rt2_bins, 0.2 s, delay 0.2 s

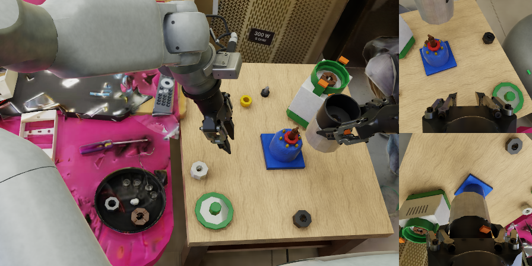R 430 -192 182, 47 31 -83, -58 82 -2, 75. L 431 -1 103, -16 -43 -89, -95 31 2, 34. Camera 3 205 869, 50 -16 -85, -9 -99 14

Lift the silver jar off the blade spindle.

0 117 113 113 128 127 142 165 135 108 130 122 131 125 166
